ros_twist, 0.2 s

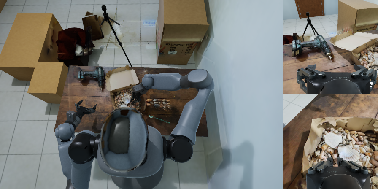R 343 50 44, -27 44 -86, 85 52 0, 13. L 307 340 156, 79 -19 -58, -25 -97 -3, 103. Camera -8 -49 1211, 34 1 -94, 4 -100 0

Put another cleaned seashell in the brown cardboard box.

right_twist: {linear: {x: 0.007, y: -0.003, z: 0.019}, angular: {x: 0.00, y: 0.00, z: 0.00}}
right_gripper: {position: 0.039}
left_twist: {linear: {x: 0.000, y: 0.000, z: 0.000}, angular: {x: 0.00, y: 0.00, z: 0.00}}
left_gripper: {position: 0.103}
